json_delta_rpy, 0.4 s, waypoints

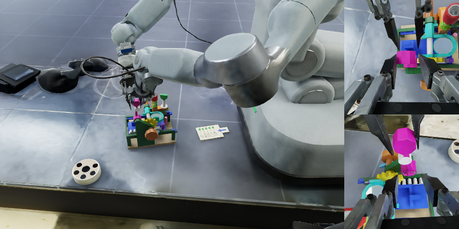R 500 11 181, -15 68 -71, 98 17 -5, 38. L 488 42 222, 25 -46 -85, -97 -17 -20, 33. Camera 368 863 873, -1 -76 -65, -100 2 0

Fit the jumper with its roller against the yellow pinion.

{"right": {"position": {"x": 0.8, "y": -1.9, "z": 4.1}, "rotation": {"roll": 0.0, "pitch": -0.1, "yaw": 0.0}, "grip": 0.38}, "left": {"position": {"x": -29.4, "y": -7.3, "z": -6.5}, "rotation": {"roll": 2.5, "pitch": -16.1, "yaw": -1.0}, "grip": 0.31}}
